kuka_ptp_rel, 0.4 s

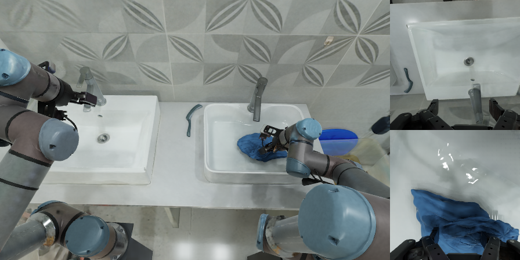R joints 76 -96 142 -149 -77 -42, 423 -282 81, 29 17 -94, -50 86 0, 73. L joints 72 -126 112 -102 -80 -15, 375 439 409, 47 2 -88, 0 100 3, 87. Camera -95 28 970, 56 3 -83, 5 -100 0

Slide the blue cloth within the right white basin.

R: PTP_REL {A1 -0.27, A2 -1.32, A3 -0.25, A4 1.63, A5 0.06, A6 -0.27}
R: GRIP(71.9)
